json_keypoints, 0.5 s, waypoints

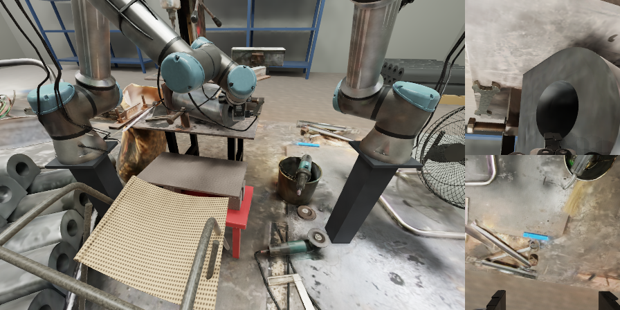R 379 -607 416, 48 0 -88, 0 100 0, 88. L 204 -3 120, 88 7 -47, -9 100 -1, 0. Camera -560 -1 379, 82 0 -57, 0 -100 0
{"right": {"points": [321.8, -606.8, 521.7, 379.2, -660.6, 416.3, 378.9, -553.0, 416.1]}, "left": {"points": [98.2, -12.3, 176.1, 203.0, 6.7, 119.7, 204.8, -13.5, 119.9]}}

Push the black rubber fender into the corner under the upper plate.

{"left": {"points": [92.8, -14.1, 182.0, 197.5, 5.3, 125.9, 199.4, -14.8, 126.0]}}
